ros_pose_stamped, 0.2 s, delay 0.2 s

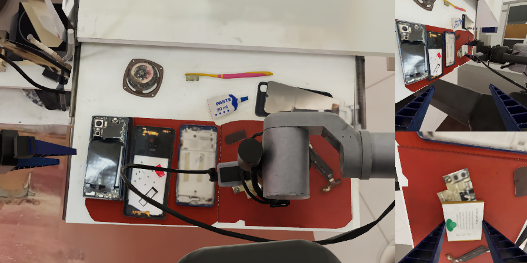R 271 -138 16, 0 0 -100, 100 -1 0, 63. L 315 227 193, 0 -87 -49, -1 -49 87, 94. Camera 154 19 1080, 20 -2 -98, -9 -100 0
right_pose: {position: {x: 0.2707, y: -0.1382, z: 0.0159}, orientation: {x: -0.712, y: -0.703, z: 0.000, w: 0.003}}
right_gripper: {position: 0.0632}
left_pose: {position: {x: 0.3150, y: 0.2270, z: 0.1931}, orientation: {x: 0.864, y: -0.002, z: 0.004, w: 0.503}}
left_gripper: {position: 0.0945}

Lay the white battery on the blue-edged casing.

right_pose: {position: {x: 0.2702, y: -0.1336, z: 0.0293}, orientation: {x: -0.711, y: -0.703, z: 0.000, w: 0.003}}
right_gripper: {position: 0.0464}
left_pose: {position: {x: 0.3149, y: 0.2271, z: 0.1929}, orientation: {x: 0.864, y: -0.002, z: 0.003, w: 0.503}}
